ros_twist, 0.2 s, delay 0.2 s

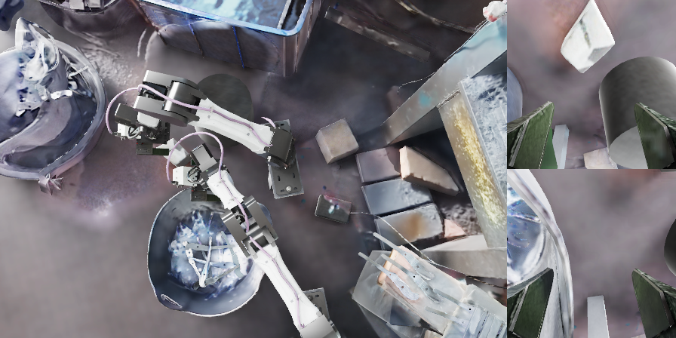R -219 249 153, -32 9 -94, 17 99 4, 86. L -342 409 223, -17 5 -98, 19 98 2, 87. Camera -121 0 1571, 3 19 -98, 98 -18 0

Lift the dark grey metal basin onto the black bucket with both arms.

right_twist: {linear: {x: 0.051, y: -0.008, z: 0.131}, angular: {x: 0.03, y: 0.00, z: 0.00}}
right_gripper: {position: 0.087}
left_twist: {linear: {x: 0.000, y: 0.000, z: 0.000}, angular: {x: 0.00, y: 0.00, z: 0.00}}
left_gripper: {position: 0.087}
